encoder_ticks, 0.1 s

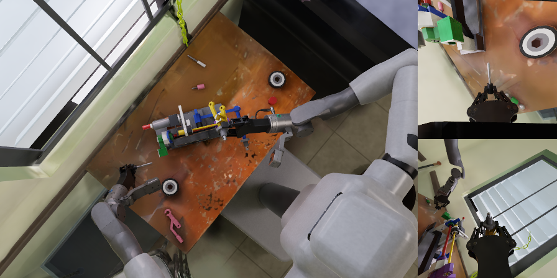R joints 33 60 -83 -119 -19 6 -43, 387 -31 301, 69 67 26, 10 -45 89, 34. L joints -79 43 114 -54 -7 -34 -33, 557 261 54, 24 -45 -86, -71 52 -48, 16. Camera 368 78 1330, 3 -6 -100, -78 -62 1
2426,2732,1108,696,1831,2121,1553,34,1145,2535,3348,1434,1972,1666,1670,16

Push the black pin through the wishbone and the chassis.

2420,2731,1112,686,1847,2121,1612,0,1166,2511,3333,1468,1991,1643,1744,0
